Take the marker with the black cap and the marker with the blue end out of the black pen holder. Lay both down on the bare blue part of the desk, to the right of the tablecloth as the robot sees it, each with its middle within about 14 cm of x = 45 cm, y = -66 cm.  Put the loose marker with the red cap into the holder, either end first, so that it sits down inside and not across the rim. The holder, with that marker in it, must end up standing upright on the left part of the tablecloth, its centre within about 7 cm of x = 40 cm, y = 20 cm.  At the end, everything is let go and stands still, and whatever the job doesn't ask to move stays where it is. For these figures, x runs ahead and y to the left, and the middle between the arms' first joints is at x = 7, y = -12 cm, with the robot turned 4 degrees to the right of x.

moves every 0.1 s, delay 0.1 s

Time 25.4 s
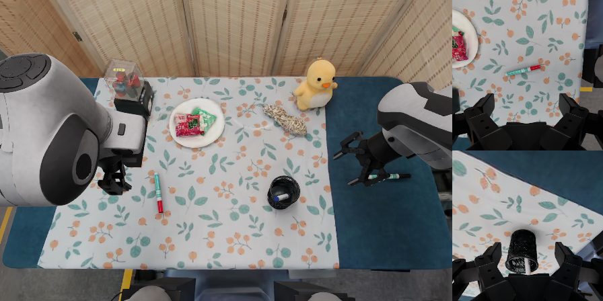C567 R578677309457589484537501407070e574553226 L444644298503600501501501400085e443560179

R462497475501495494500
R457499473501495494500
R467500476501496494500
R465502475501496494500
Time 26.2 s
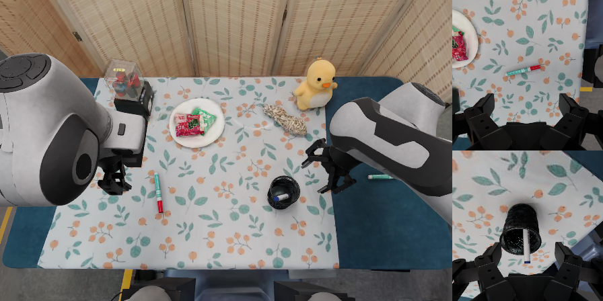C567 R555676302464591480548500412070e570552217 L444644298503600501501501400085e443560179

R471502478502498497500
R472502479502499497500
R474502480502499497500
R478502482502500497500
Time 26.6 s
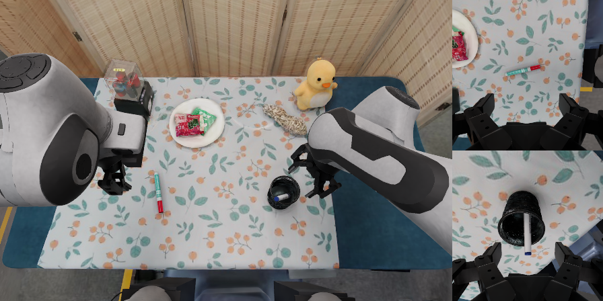C567 R548676299466592479551499414070e570552214 L444644298503600501501501400085e443560179

R483502483502500498500
R486501484502501498500
R489501485502501498500
R489501485502501498500
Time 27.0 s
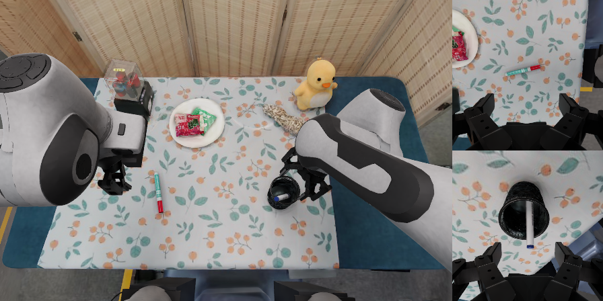C567 R542677298468592478554498416070e569552214 L444644298503600501501501400085e443560179

R489501485502501498500
R488501485502501498500
R490501485502501498500
R494501486502502498500
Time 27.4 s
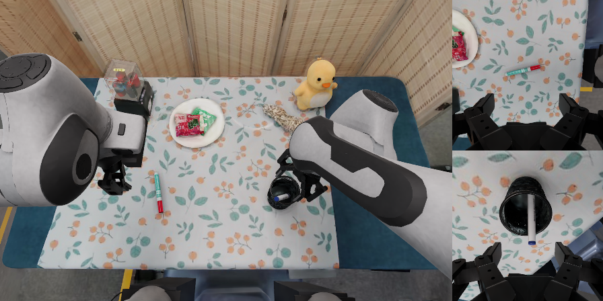C567 R539677297468592477555498416070e568552213 L444644298503600501501501400085e443560179

R497501487502502498500
R498501488502502499500
R498501488502502499500
R498501488502502499500
R499501488502502498500
R499501488502502498500
R499501487502502498500
R499501487502502498500
R499501487502502498500
R499501488502502498500
R499501488502502498500
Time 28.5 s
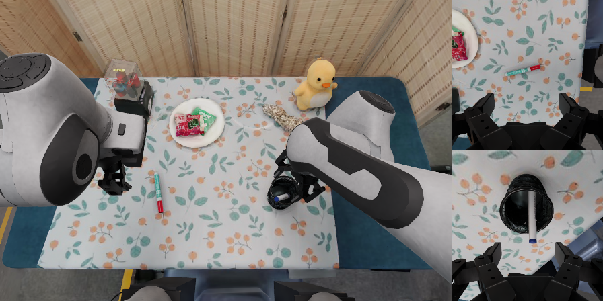C567 R538677296468592478555498416070e568552213 L444644298503600501501501400085e443560179

R499500488
R499500490
R499500491
R500501491
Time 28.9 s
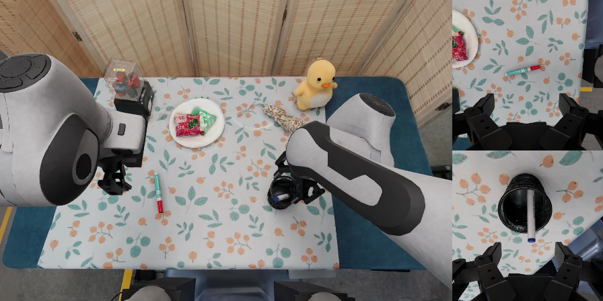C567 R538677296469592479554499416070e569552212 L444644298503600501501501400085e443560179

R500501491
R500501491
R499501492
R499501492
R500500492
R500500493
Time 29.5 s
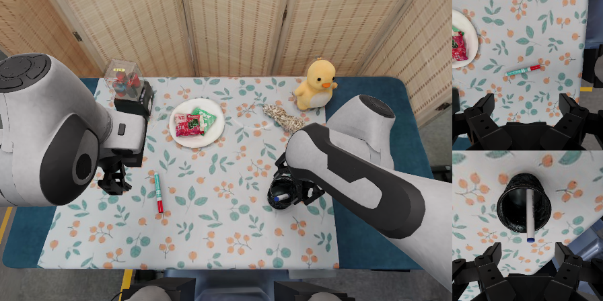C567 R537677295469593479554499416070e569552211 L444644298503600501501501400085e443560179

R500500494
R500500495
R500501495
R500501495
R498505494501500499468
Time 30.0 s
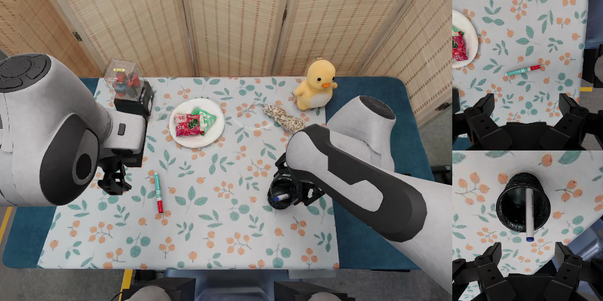C567 R537677295469593479554499416070e569552210 L444644298503600501501501400085e443560179

R496510493501500499468
R493516491500500499469
R492519490500500500485
R492520491
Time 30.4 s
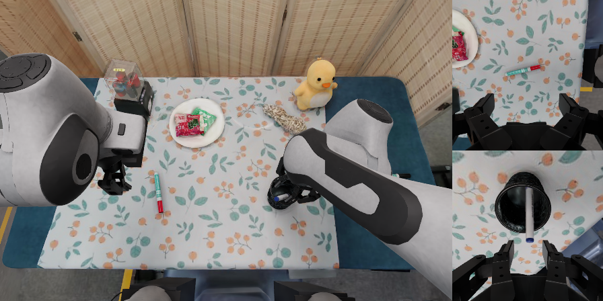C567 R536679294469593480553500415038e569552210 L444644298503600501501501400085e443560179

R493520493
R495519495
R496516496
R496515497499498500500
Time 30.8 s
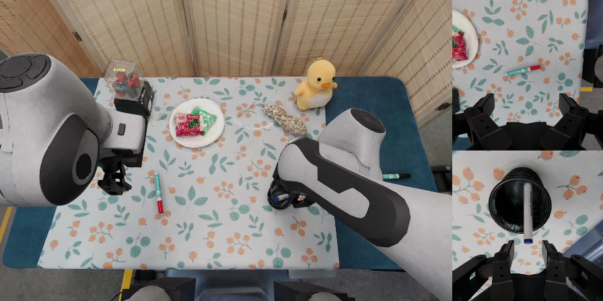C567 R535682292469593481552500415038e568552211 L444644298503600501501501400085e443560179

R496515497
R495516497
R496515497
R497513497500497500500
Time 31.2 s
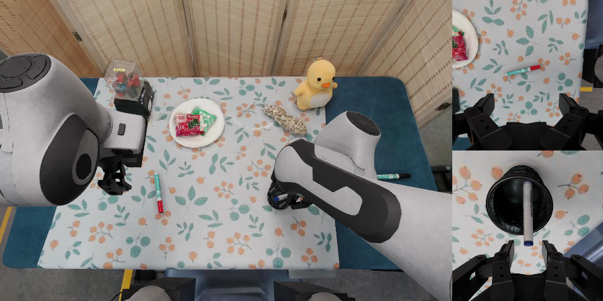C567 R534684291469593480552499415038e568552213 L444644298503600501501501400085e443560179

R498510497500497500500
R499508498
R499508498
R500507498
R499507498
R499507498
R500507498
R500507498
R500507498
R500507498
R500507498
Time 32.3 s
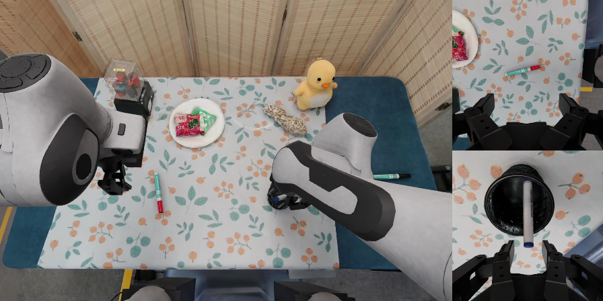C567 R533685291469593480553499415038e568552214 L444644298503600501501501400085e443560179

R499507499
R499506499
R499504500
hold
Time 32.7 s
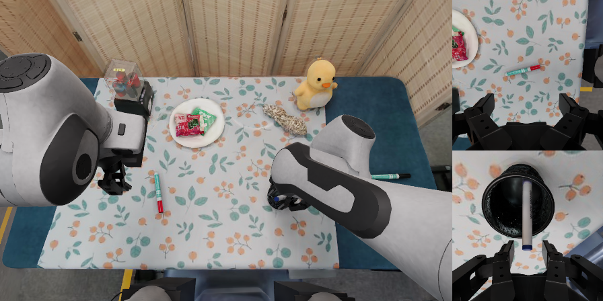C567 R533687290470593479554499416038e567552215 L444644298503600501501501400085e443560179

hold
hold
hold
R499499501500500500463
R500499501500500500463
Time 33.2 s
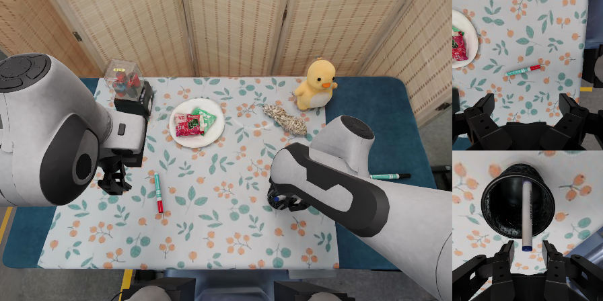C567 R533687290470593479554499416037e567552216 L444644298503600501501501400085e443560179

R500499501500500500464
R500499501500500500480
R500499501500500500487
R500499501500500500487
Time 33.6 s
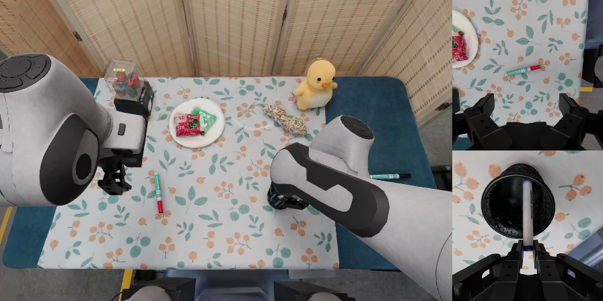C567 R533687291470593479554499416013e567552215 L444644298503600501501501400085e443560179

R500499501500500500487
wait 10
R499493499
R498485498
R494465495
R492445492
R491428489
R491419486501501498490
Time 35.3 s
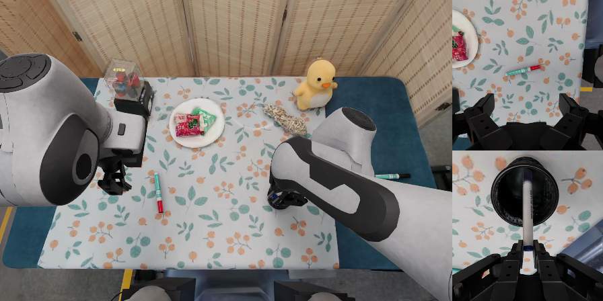C567 R530680291468592478555499417013e568552211 L444644298503600501501501400085e443560179

R504426486503504494490
R518438488504506490490
R536459492505508485490
R548475496504510482490
